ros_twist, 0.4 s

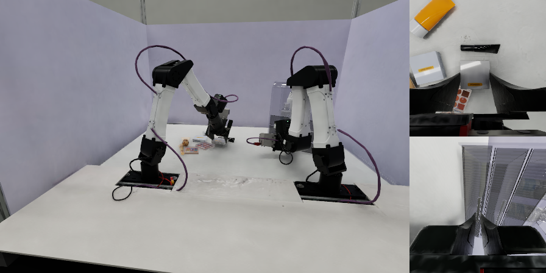R 345 -260 50, 95 -17 -26, 26 -4 97, 9. L 402 81 30, 70 -20 -69, -29 -96 -1, 70. Camera -674 9 403, 94 13 -32, 14 -99 0

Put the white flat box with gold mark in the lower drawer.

right_twist: {linear: {x: -0.077, y: 0.038, z: 0.002}, angular: {x: 0.00, y: 0.00, z: 0.00}}
right_gripper: {position: 0.000}
left_twist: {linear: {x: -0.058, y: -0.084, z: 0.089}, angular: {x: 0.00, y: -0.01, z: 0.04}}
left_gripper: {position: 0.053}
